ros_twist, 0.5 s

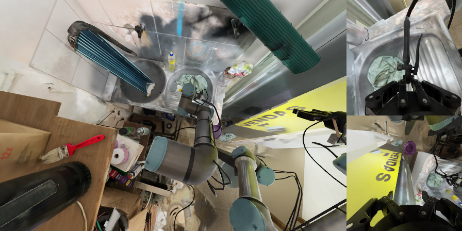R 377 -307 412, 48 2 -88, -1 100 2, 88. L 558 182 43, 18 -22 -96, -88 41 -25, 18. Camera 256 319 971, 14 2 -99, 3 -100 -2

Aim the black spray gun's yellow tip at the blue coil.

right_twist: {linear: {x: 0.000, y: 0.000, z: 0.000}, angular: {x: 0.00, y: 0.00, z: 0.00}}
right_gripper: {position: 0.088}
left_twist: {linear: {x: -0.048, y: 0.052, z: 0.018}, angular: {x: 0.12, y: 0.12, z: 0.04}}
left_gripper: {position: 0.000}
